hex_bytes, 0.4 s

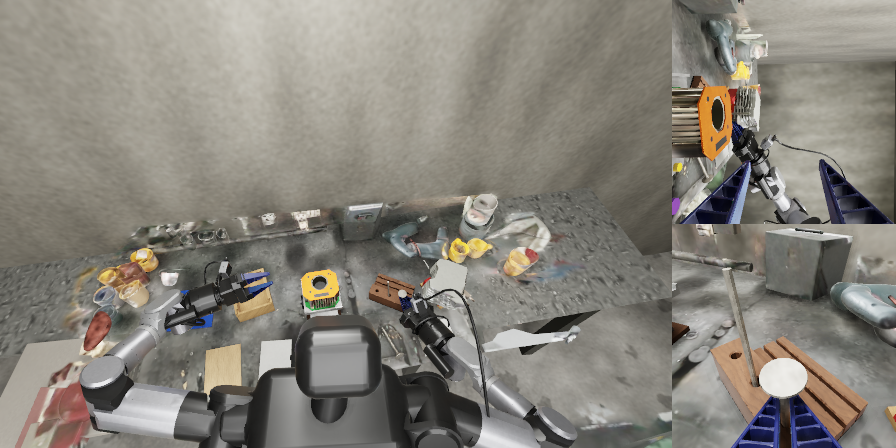R 224 1064 507, -42 29 86, 88 -8 46, 9. L -225 881 485, 91 0 42, 0 -100 0, 56. Camera 1155, -1 78 62, 100 1 0

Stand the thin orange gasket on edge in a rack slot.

7E180265B8028037F8C67800800800800800800753
